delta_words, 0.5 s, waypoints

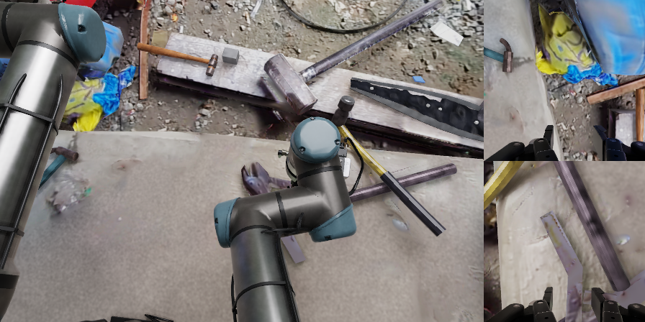R 91 825 172, 0 100 0, -18 0 -98, 48. L -394 664 400, 0 100 -1, 27 1 96, 48. Camera 911, -5 97 25, 100 6 0

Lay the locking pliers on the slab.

R left 1 down 66 near 10 tipaway 0 open 1 L tipaway 0 close 1
